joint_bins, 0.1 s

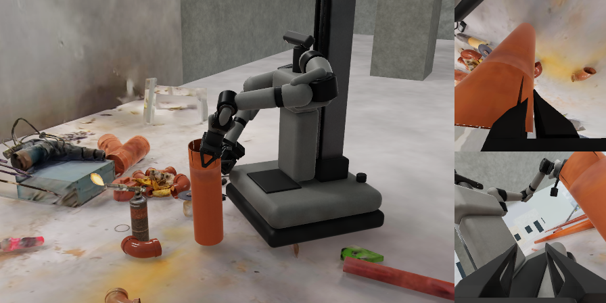R joints 17 72 -30 -115 71 -8 -93, 205 -97 272, -14 86 49, 72 43 -54, 50. L joints -70 65 -65 -108 -69 -57 -17, 415 160 368, 22 -30 -93, 37 91 -20, 6. Camera 891 1625 974, -33 -88 -34, -94 35 0

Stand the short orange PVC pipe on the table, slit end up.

128 128 128 128 128 128 128 143 128 126 128 128 127 128 127 0
